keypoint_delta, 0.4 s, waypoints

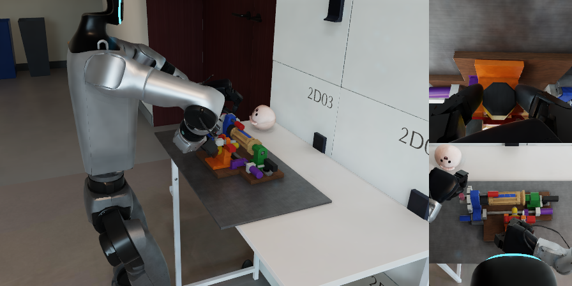R -6 454 983, 54 80 26, -44 0 90, 33, tips -16 64 128, -16 105 125, -50 44 59. L 62 419 1189, 49 86 -16, 81 -51 -28, 0, tips 5 81 118, 7 87 124, 46 41 54. Camera 514, 0 40 92, 100 -1 0

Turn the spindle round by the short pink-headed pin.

R500500500485501530514500471t500500500i500500500m500500500 L498504504499501504499501503m500500500
